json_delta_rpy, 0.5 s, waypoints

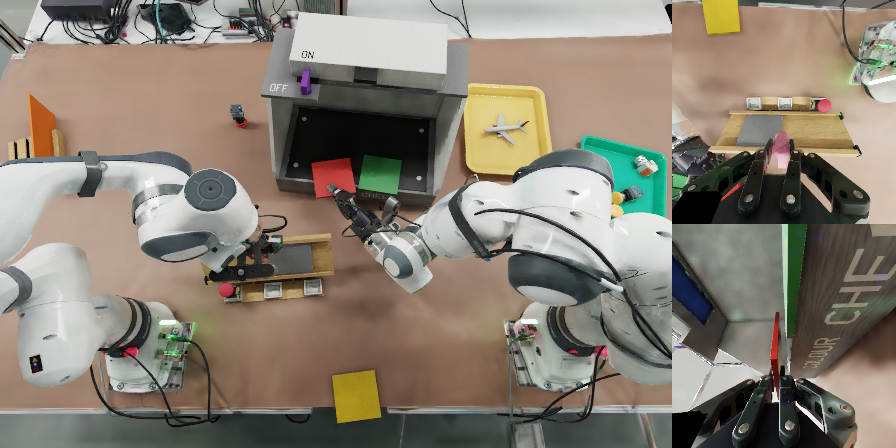R 358 37 106, 76 65 -1, -1 0 -100, 7. L 150 205 209, 1 -1 -100, -8 100 -1, 26. Camera -88 16 1042, 35 1 -94, 0 -100 -1

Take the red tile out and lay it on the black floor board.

{"right": {"position": {"x": 0.2, "y": 4.2, "z": -18.1}, "rotation": {"roll": 0.0, "pitch": -0.3, "yaw": -0.1}, "grip": 0.00}, "left": {"position": {"x": -3.2, "y": 2.5, "z": -11.8}, "rotation": {"roll": 0.5, "pitch": 0.5, "yaw": 0.0}, "grip": 0.00}}
